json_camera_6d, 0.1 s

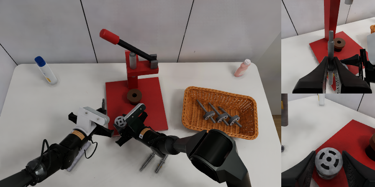R -81 114 914, -69 -28 67, 64 -67 37, 48. L -138 67 803, 38 -50 78, 91 34 -23, 10. Camera 927, 0 -47 -88
{"right": {"position": [-0.081, 0.114, 0.914], "rotation": [-0.342, -0.684, -0.644, 0.640, -0.672, 0.374], "gripper": 0.048}, "left": {"position": [-0.138, 0.067, 0.803], "rotation": [0.154, -0.799, -0.582, 0.912, 0.342, -0.228], "gripper": 0.010}}

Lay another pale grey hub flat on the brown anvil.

{"right": {"position": [-0.081, 0.108, 0.904], "rotation": [-0.342, -0.684, -0.644, 0.640, -0.672, 0.374], "gripper": 0.005}, "left": {"position": [-0.138, 0.067, 0.803], "rotation": [0.155, -0.798, -0.582, 0.911, 0.344, -0.229], "gripper": 0.000}}
